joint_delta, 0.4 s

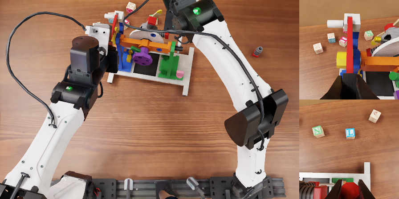R joints 27 122 124 -64 21 32, 485 -67 228, 56 -10 -82, -19 -98 0, 17. L joints -14 77 56 -10 -2 -2, 409 157 233, 84 -17 -52, -20 -98 1, 14. Camera 37 35 886, 30 0 -95, -1 -100 -1

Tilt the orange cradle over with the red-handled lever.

R500501498501499499496 L494486452559486503497
